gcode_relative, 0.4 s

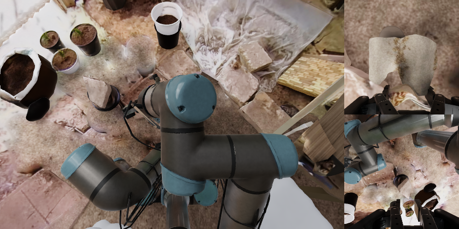R 281 96 614, 29 43 -86, -53 82 22, 30. L 430 -22 64, 0 1 -100, -99 -16 0, 69. Camera 80 -3 1160, 29 1 -96, -1 -100 -1

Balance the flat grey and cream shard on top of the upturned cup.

T1 G91 G1 X0.0 Y0.0 Z0.0 A0.0 B0.0 C0.0 S31.1
T2 G91 G1 X9.8 Y-12.3 Z-1.7 A0.0 B-0.1 C-0.4 S28.7
